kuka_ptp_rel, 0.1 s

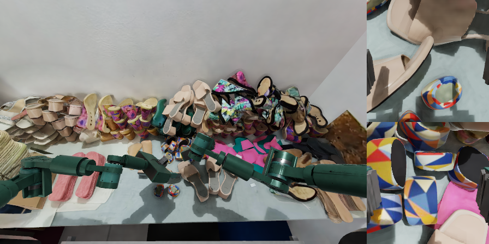R joints -61 99 44 -68 -22 85 42, 490 -89 103, 60 -15 -79, 24 -90 35, 64. L joints 46 71 -8 -105 -28 62 -58, 340 65 141, 21 -51 -83, -71 -66 23, 73. Torso joints 19. Base. Camera 60 -1 836, 64 0 -77, 0 -100 0

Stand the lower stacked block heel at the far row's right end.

R: GRIP(63.3)
L: PTP_REL {A1 -0.96, A2 2.41, A3 -0.55, A4 5.76, A5 -1.05, A6 1.49, A7 0.92}
L: GRIP(72.3)
